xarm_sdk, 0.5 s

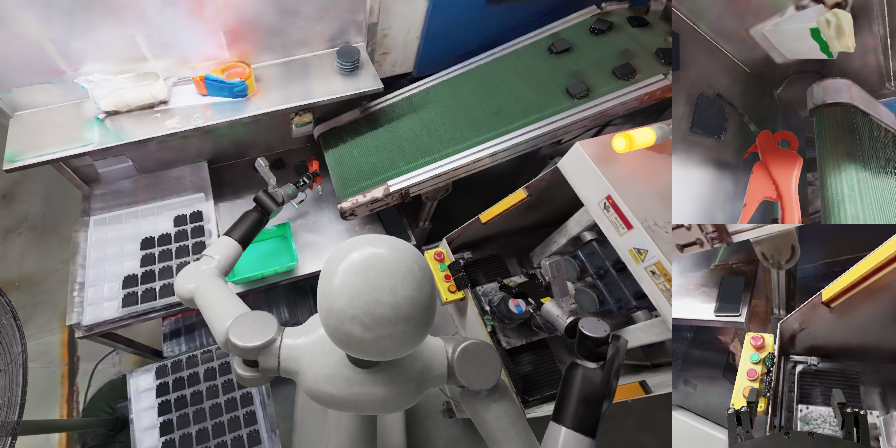R 252 -433 243, 76 29 -58, 37 -93 2, 69. L 663 169 109, 75 -50 -44, 19 -47 86, 21. Camera -117 42 1224, 47 3 -88, 5 -100 -1
right.set_servo_cartesian([252.0, -433.5, 243.1, 178.0, -54.5, 23.4])
right.set_gripper_position(850)
left.set_servo_cartesian([662.8, 168.7, 109.4, 116.7, -14.8, 48.8])
left.set_gripper_position(260)

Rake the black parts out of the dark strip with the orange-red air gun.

left.set_servo_cartesian([643.8, 165.5, 109.3, 116.8, -15.1, 48.8])
left.set_gripper_position(0)
